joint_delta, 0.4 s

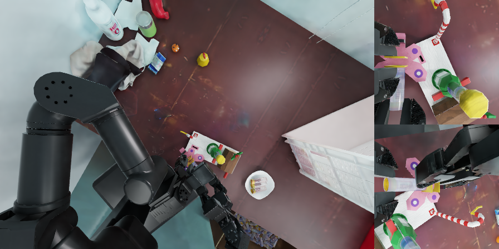R joints -35 -40 47 -147 -8 81 57, 294 -4 117, 0 59 -80, 100 0 1, 22. L joints -91 46 -104 -147 149 -14 86, 288 73 131, 26 0 -96, 0 -100 0, 18. Camera 406 224 778, -4 -4 -100, 77 -63 0

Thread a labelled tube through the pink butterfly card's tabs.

R514505494501502489492489 L500500500500500499500495
